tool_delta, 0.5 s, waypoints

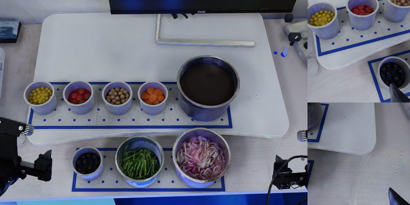R 320 726 282, -7 65 76, 100 1 9, 87. L -267 726 300, 19 65 73, 97 -2 -24, 87. Camera 857, 1 86 50, 100 -1 0

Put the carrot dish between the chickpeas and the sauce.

R500500500500500500501 L492484486506500497501
